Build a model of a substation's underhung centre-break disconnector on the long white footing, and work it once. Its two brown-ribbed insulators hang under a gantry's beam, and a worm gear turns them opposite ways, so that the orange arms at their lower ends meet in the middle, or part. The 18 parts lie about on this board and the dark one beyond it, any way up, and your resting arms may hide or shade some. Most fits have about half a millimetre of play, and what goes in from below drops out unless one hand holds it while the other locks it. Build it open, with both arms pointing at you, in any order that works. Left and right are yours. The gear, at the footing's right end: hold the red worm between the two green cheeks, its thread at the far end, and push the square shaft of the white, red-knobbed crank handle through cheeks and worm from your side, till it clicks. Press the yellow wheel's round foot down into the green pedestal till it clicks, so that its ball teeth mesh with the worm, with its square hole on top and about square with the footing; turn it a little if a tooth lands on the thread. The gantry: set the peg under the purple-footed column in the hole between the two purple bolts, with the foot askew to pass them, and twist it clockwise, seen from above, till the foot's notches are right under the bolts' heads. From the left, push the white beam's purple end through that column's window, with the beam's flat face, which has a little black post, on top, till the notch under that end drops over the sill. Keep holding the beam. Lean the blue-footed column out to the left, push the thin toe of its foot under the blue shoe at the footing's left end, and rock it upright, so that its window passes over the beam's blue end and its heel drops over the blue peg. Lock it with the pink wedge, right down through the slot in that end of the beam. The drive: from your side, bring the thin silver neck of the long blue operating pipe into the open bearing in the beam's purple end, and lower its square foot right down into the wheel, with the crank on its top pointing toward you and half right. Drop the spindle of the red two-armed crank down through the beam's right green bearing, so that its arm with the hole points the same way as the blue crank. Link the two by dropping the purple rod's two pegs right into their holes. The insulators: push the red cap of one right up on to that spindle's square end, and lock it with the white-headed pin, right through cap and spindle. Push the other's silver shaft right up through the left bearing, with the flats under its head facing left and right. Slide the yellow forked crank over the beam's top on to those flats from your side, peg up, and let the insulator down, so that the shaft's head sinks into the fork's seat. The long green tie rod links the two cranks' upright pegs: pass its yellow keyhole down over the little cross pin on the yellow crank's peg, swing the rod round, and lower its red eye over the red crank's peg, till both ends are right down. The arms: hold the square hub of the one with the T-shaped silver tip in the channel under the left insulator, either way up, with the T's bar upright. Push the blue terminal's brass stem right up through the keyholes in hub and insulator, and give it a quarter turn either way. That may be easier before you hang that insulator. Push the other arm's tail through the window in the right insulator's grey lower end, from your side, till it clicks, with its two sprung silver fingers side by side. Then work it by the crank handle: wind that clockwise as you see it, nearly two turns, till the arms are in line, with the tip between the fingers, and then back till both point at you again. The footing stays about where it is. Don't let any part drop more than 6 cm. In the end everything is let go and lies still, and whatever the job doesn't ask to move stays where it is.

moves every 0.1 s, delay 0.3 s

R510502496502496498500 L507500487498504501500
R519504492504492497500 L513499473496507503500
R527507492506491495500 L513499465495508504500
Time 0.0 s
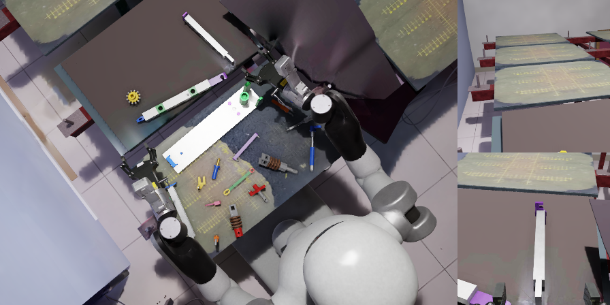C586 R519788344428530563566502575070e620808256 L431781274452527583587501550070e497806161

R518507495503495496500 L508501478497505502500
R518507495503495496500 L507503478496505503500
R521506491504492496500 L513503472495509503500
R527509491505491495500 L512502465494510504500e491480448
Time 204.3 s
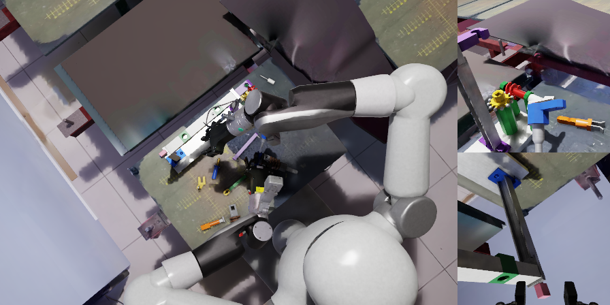C586 R488764276443578474498468405034e604711298 L522802272505537593598518488014e453753178

R527498504495515496500 L468493494516496501490e499509470
R527498504494516496500 L468492494517497501490e501510473
R524497504495515497500 L470493494516497501490
R516498504497509499500 L481497496509498501490
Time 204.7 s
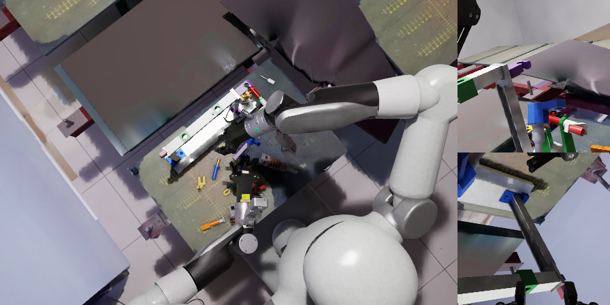C586 R499764277443580480474459412034e614707297 L510797270501511599597522497014e452754166

R514498503497508499500 L492502498
R517499503496510497500
R516498503497510498500
R509498502498506499500
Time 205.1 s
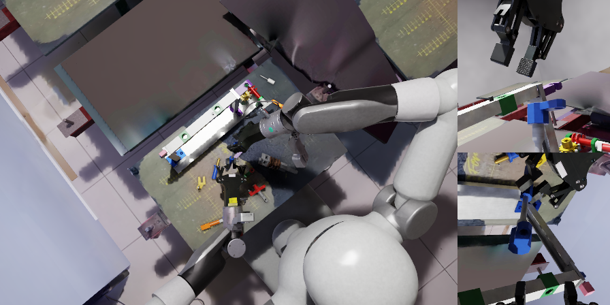C586 R506764279443580484458454421034e623706295 L502794269498496600597523503014e452757160

R508499501498504499500
R508500502498505499500
R508499502499505499500
R508499501499505499500
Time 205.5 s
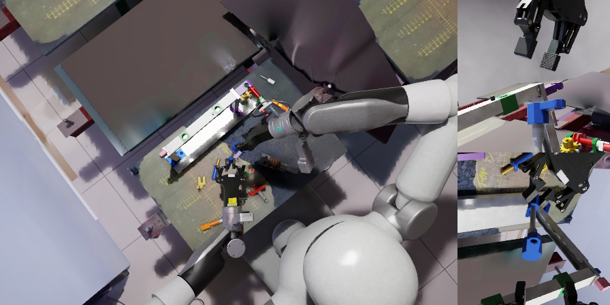C586 R511764279443581486449452428034e627706294 L502795269498496600597523503014e452757160

R507499501498505499500
R507499501498504499500
R506499501499504499500
R504499501
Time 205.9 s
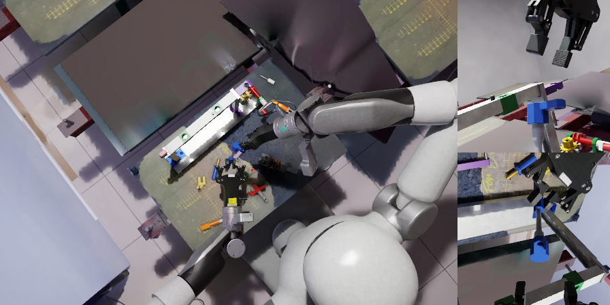C586 R514764280444582488444451433034e630706293 L502795269498496600597523503014e452757160

hold
hold
hold
hold
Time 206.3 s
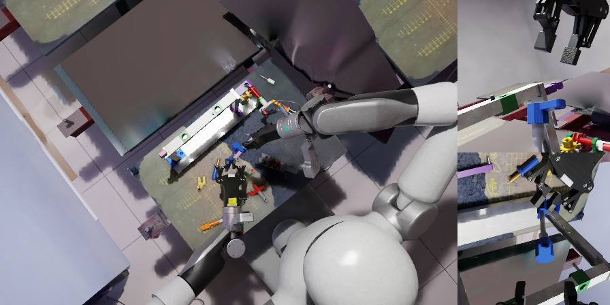C586 R516764280444582489441451436034e631706293 L502795269498496600597523503014e452757160

R492511497501499501500
R486520495502498501500
R487525492502498500500
R490520494
R492516495
R493513497
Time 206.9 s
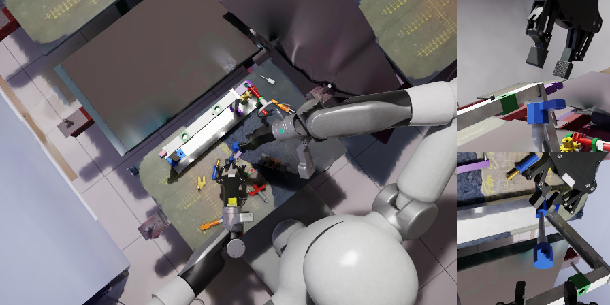C586 R511769279442581491443452434034e628706294 L502795269498496600597523503014e452757160

R493511498
R495509499
R496508499
R496507500
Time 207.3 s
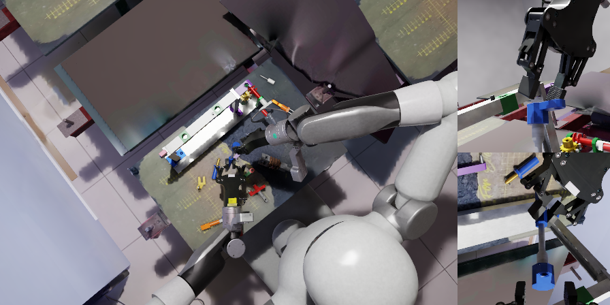C586 R509774277443581490443452433034e624707295 L502795269498496600597523503014e452757160

R495507500
R495507499
R497505499
R499503500e498505503
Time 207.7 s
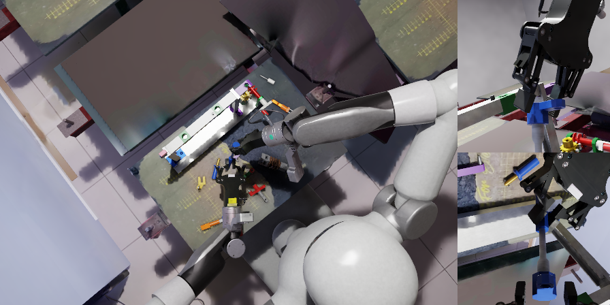C586 R507777277443581490443452433034e622707296 L502795269498496600597523503014e452757160

R499502501e499505503
R499502500500499500466
R499501500500499500466
R499500500500500500478
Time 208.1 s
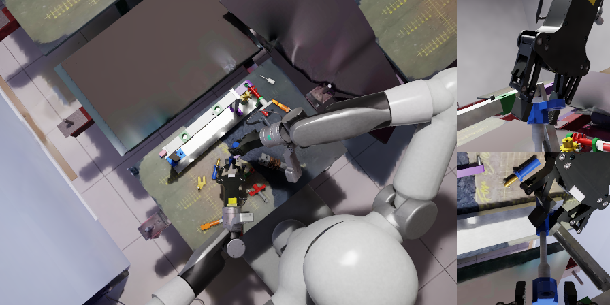C586 R506778277443582490443452433034e621708296 L502795269498496600597523503014e452757160

R499500500500500500481
R499500500500500500481
R499500500500500500481
hold
